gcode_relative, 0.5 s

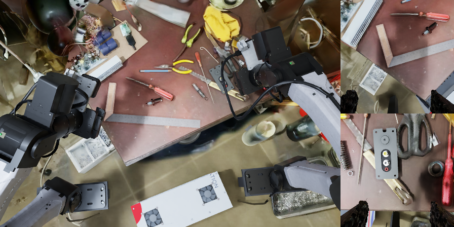R 289 -224 128, 31 12 -94, 33 -94 -1, 60. L 204 197 228, 41 -21 -89, -45 -89 1, 70. Camera 8 17 898, 25 -2 -97, -9 -100 0

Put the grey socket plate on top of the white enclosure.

T1 G91 G1 X-1.8 Y20.8 Z-36.8 A-1.1 B2.4 C3.3 S53.4
T2 G91 G1 X111.5 Y-37.7 Z-65.7 A0.3 B4.9 C19.8 S56.3
